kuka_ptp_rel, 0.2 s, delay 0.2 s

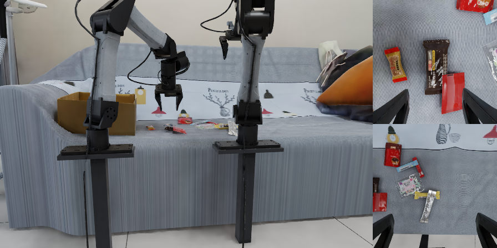R joints -12 77 99 -85 -5 -12, 272 -275 306, 46 -1 -89, 1 -100 2, 98. L joints -44 98 73 -49 -12 -41, 289 -1 97, 33 -3 -94, -4 -100 2, 62. Camera -790 80 226, 97 -14 -18, -14 -99 0

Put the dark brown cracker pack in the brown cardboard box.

L: PTP_REL {A1 0.10, A2 0.06, A3 -0.07, A4 0.10, A5 0.03, A6 0.05}
L: GRIP(62.0)
